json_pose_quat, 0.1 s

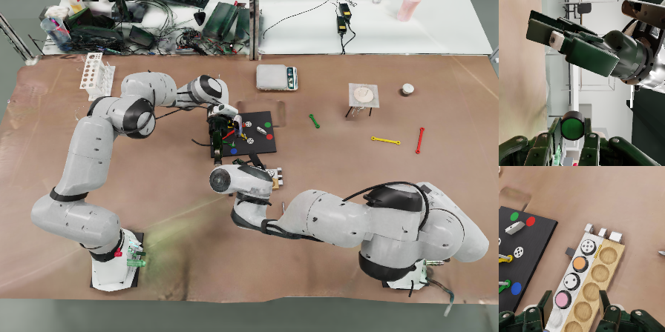R 249 26 122, 45 -26 -85, -82 -49 -29, 56. L 292 150 172, -100 -3 0, 0 0 100, 29. Camera -300 28 1286, 45 0 -89, 0 -100 0
{"right": {"position": [0.249, 0.026, 0.122], "rotation": [0.007, -0.819, 0.505, -0.271], "gripper": 0.056}, "left": {"position": [0.292, 0.150, 0.172], "rotation": [0.506, 0.509, -0.493, -0.491], "gripper": 0.029}}

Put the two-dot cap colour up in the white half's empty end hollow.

{"right": {"position": [0.263, 0.022, 0.105], "rotation": [0.003, -0.793, 0.584, -0.173]}, "left": {"rotation": [0.506, 0.509, -0.494, -0.491], "gripper": 0.000}}
